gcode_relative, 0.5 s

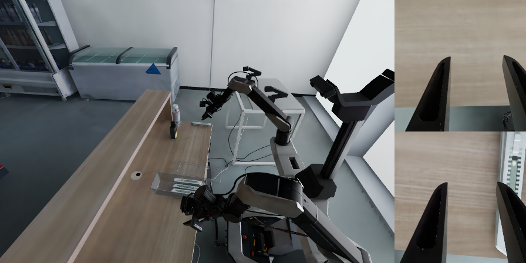R 495 -570 108, 65 3 -76, 6 -100 1, 30. L 500 204 136, 71 -4 -70, -6 -100 0, 33. Camera 422 538 864, 8 -78 -62, -99 -11 0

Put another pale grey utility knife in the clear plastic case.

T1 G91 G1 X-1.0 Y-25.5 Z-12.4 A0.3 B0.0 C0.3 S35.4
T2 G91 G1 X0.0 Y0.0 Z0.0 A0.0 B0.0 C0.0 S33.7
